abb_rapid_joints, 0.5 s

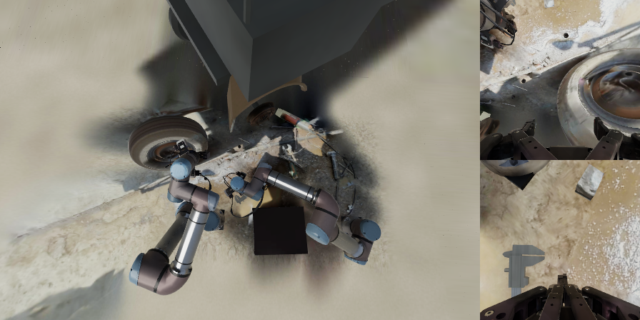R joints 155 -36 53 -108 -89 119, 220 325 33, 0 0 -100, 80 60 0, 0. L joints 73 -127 113 -103 -81 -16, 370 545 416, 49 1 -87, -3 100 -1, 88. Camera 90 299 1480, 22 1 -97, 5 -100 0
T_ROB_R: MoveAbsJ [155.4,-35.7,53.0,-107.8,-89.5,119.3], vmax, fine, tool0;
T_ROB_R: g_MoveTo 0.2;
T_ROB_L: MoveAbsJ [72.9,-127.3,112.6,-102.8,-81.2,-16.3], vmax, fine, tool0;
T_ROB_L: g_MoveTo 87.6;

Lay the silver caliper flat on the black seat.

T_ROB_R: MoveAbsJ [155.6,-41.4,64.0,-113.0,-89.5,119.7], vmax, fine, tool0;
T_ROB_R: g_MoveTo 34.0;
